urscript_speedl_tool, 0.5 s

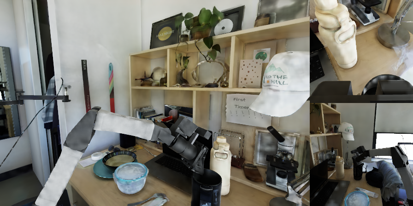R 178 353 550, 75 61 27, 35 -1 -94, 8. Camera 517, 0 13 99, 100 1 0

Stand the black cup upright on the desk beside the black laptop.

speedl(in_tool([0.075, -0.002, -0.077, -0.01, 0.02, -0.02]), a=5)
rq_move(255)
